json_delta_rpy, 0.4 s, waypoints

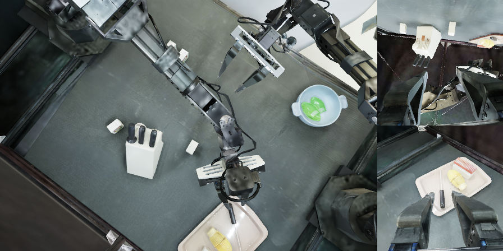R 167 171 116, 60 66 -45, 74 -67 -1, 26. L -65 -8 147, 91 -14 -40, 6 98 -20, 49. Camera 159 27 763, -12 -8 -99, -58 81 0

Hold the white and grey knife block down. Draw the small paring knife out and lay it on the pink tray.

{"done": true}
